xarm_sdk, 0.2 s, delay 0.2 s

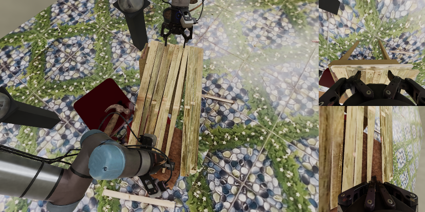R 766 -44 14, 45 29 -84, 71 46 54, 0. L 408 384 17, 28 -39 -88, 82 57 1, 88. Camera 702 -8 600, -21 18 -96, 72 69 -3
right.set_servo_cartesian([765.6, -43.8, 13.8, 147.5, 0.2, 122.8])
right.set_gripper_position(0)
left.set_servo_cartesian([408.2, 384.1, 17.0, 179.6, 28.9, 124.5])
left.set_gripper_position(850)

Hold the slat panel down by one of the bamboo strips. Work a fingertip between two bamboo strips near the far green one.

right.set_servo_cartesian([761.1, -48.4, 15.7, 147.3, 0.2, 122.8])
left.set_servo_cartesian([406.8, 385.5, 15.0, 179.8, 28.5, 124.6])
